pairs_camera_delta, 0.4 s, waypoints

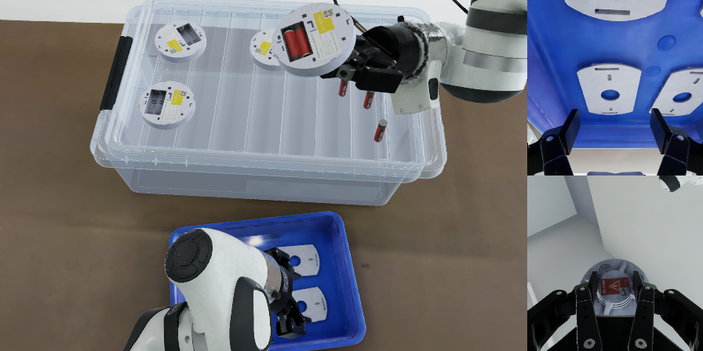R 64 -143 607, -77 19 -61, 56 65 -52, 45. L 66 219 880, 46 36 81, -17 -86 48, 76. Camera 910, -1 -50 -87

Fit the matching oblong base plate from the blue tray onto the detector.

R: position x=+0 y=+2 z=+0 grip=-40 | L: position x=+5 y=+1 z=-3 rotation rx=-1.0 ry=+1.2 rz=+0.0 grip=+1
